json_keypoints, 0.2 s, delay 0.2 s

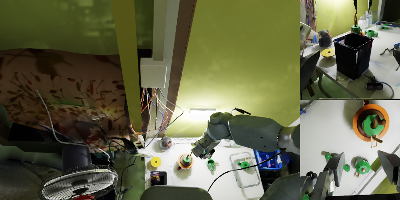R 379 -183 139, -7 10 -99, 75 66 1, 52. L 188 96 128, 67 -74 -9, -74 -67 0, 100. Camera 15 54 1300, 49 1 -87, 2 -100 0
{"right": {"points": [387.3, -194.5, 258.5, 351.9, -206.3, 138.9, 405.6, -158.7, 139.9]}, "left": {"points": [107.9, 184.9, 138.5, 143.4, 55.9, 127.6, 232.8, 136.7, 127.9]}}

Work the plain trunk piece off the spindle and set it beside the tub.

{"right": {"points": [378.0, -157.7, 261.7, 343.2, -172.5, 142.2, 394.7, -121.7, 142.8]}, "left": {"points": [107.7, 184.9, 138.2, 143.1, 55.7, 127.5, 232.9, 137.0, 127.9]}}
